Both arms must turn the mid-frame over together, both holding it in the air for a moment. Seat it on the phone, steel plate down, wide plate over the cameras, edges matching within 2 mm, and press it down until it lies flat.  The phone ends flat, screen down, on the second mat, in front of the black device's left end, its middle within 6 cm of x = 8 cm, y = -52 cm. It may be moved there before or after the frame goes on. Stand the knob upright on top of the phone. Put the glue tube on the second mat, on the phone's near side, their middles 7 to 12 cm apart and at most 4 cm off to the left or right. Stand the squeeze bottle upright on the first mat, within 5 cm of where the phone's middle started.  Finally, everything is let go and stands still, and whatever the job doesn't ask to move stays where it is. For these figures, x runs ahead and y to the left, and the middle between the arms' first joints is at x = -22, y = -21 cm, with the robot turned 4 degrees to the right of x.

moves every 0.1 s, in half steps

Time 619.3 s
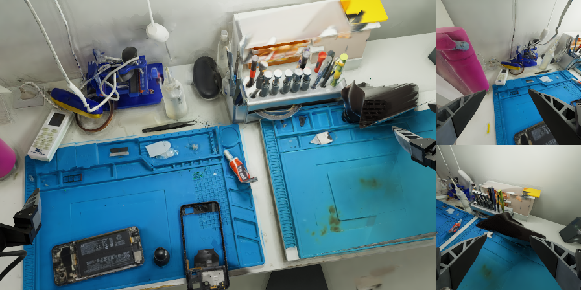C567 R586672330454558568583499556080e587660218 L417672298506558581600501492080e453661184

L510504505500508502500e490498499
L537514518499526508500e466496497
L570534527496552516500e434488496
L599562517492572519500e408480497
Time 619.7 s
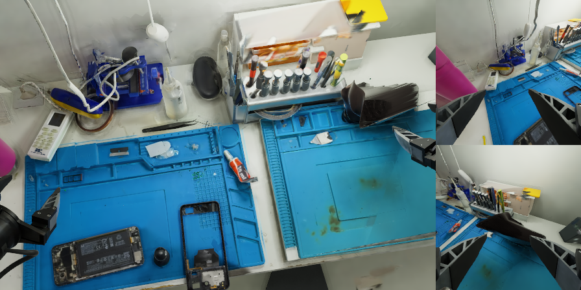C567 R586672330454558568583499556080e587660218 L424675301518559579596507473080e447660184

L607590490484584523500e396468500
L601610453478590524500e391458504
L576618421474586522500e397452508
L544612402470574519500e411450510
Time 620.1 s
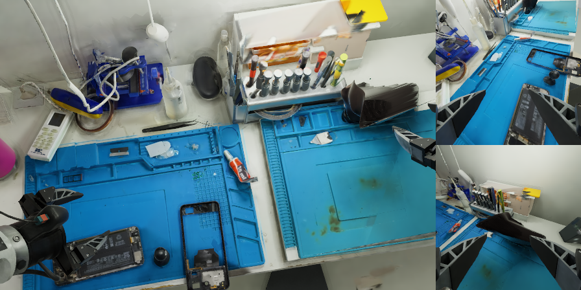C567 R586672330454558568583499556080e587660218 L445697291550575543554512417080e424651185

L517590405472558515500e431456509
L502556434483536508500e459472506
L499524472494514503500e484488502
L501506492
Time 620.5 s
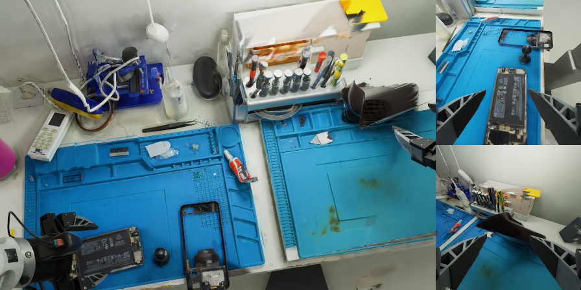C567 R586672330454558568583499556080e587660218 L446707280553582524534506406080e416646186

hold
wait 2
L494516497496506500500e495502512
L479546490490516497500e489506533
L471552489490518497500e488508537
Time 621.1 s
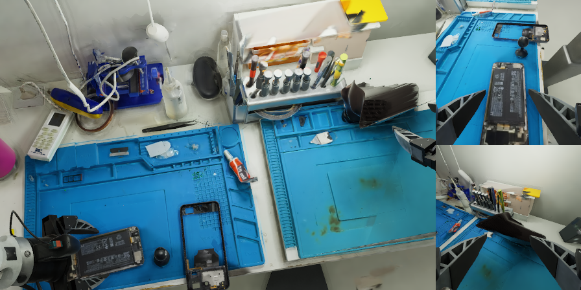C567 R586672330454558568583499556080e587660218 L444712278555582517527501404080e415646189

L480528496494508499500e494504522
L494508501
L496506498
hold
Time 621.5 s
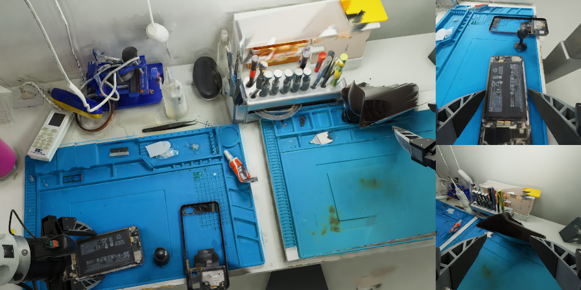C567 R586672330454558568583499556080e587660218 L443715278556582514525500403080e414647192

hold
hold
L498500500500500500460
L498500500500500500460
L500502500500500500460
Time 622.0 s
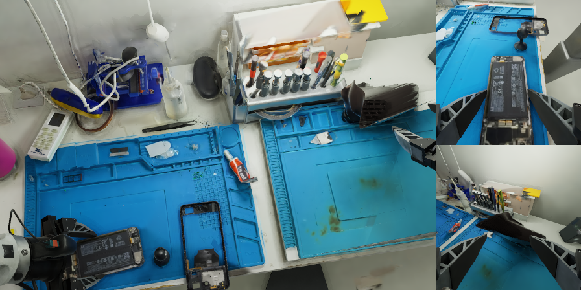C567 R586672330454558568583499556080e587660218 L442715278556582514525500403075e414647192

L500502500500500500460
L500500500500500500460
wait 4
L497480508502494500490e501498492
L494432526508482503490e504494480
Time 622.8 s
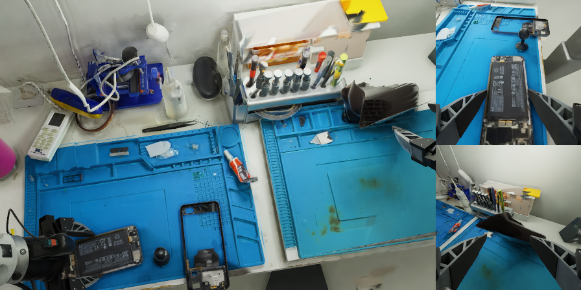C567 R586672330454558568583499556080e587660218 L442712279554582517529500404075e414647191

L495390536512474503490e505490470
L498402526512480501490e504492474
L499452510506492501490e503496486
L502486500
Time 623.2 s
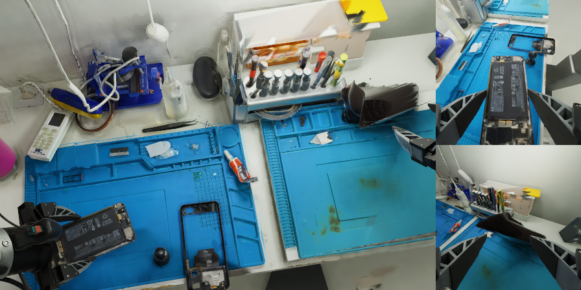C567 R586672330454558568583499556080e587660218 L441698283551582527540506408075e415645187

L502496500
L502496502
L502496502
L502496500
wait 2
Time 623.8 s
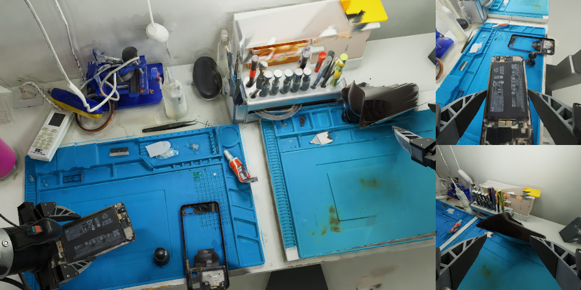C567 R586672330454558568583499556080e587660218 L441697283551582527540506408075e415646187

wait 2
L506500505502498498490e502502500
L519502512503498494490e506508505
L540504524501496488490e511516515
L560506540502494480490e514524525
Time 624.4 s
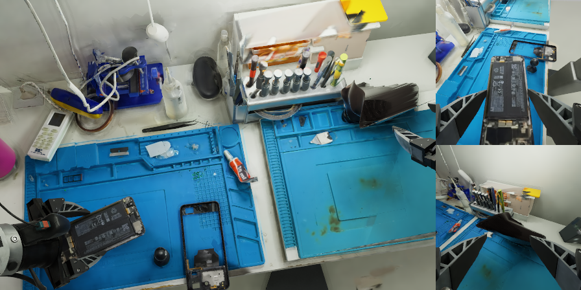C567 R586672330454558568583499556080e587660218 L447698287555578530542504410075e417648189

L577504552504494474490e519530534
L597502559505494472490e522534542
L614496565503494470490e525536553
L630490567501498468490e528536563
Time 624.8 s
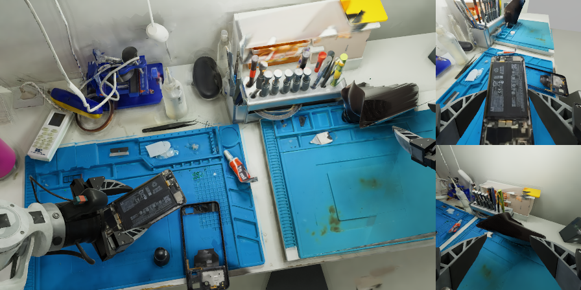C567 R586672330454558568583499556080e587660218 L464698297567566534547498412075e421653196

L644486568499500468490e533534573
L658480567497502470490e536532584
L669474558496506474490e538526590
L674470547494510479490e539518596
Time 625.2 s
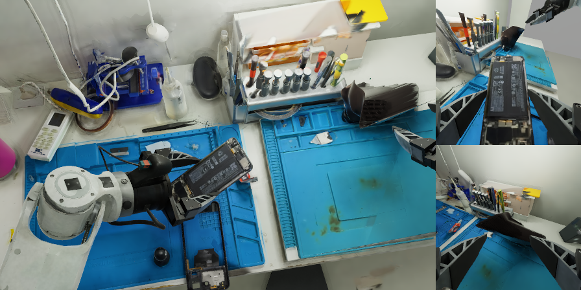C567 R586672330454558568583499556080e587660218 L500693311581549532544484412075e429660215

L678472533493514485490e540510602
L673476520495518491490e540500606
L666484504494520499490e542490606
L654494491495520510490e542482604
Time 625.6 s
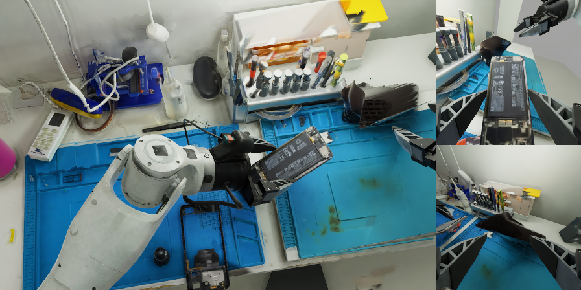C567 R586672330454558568583499556080e587660218 L535689314586547519533477409075e437660235

L637502479498522516490e543472600
L615516473500522522490e541466594
L591528474503520528490e540460588
L569536476507518531490e539456580
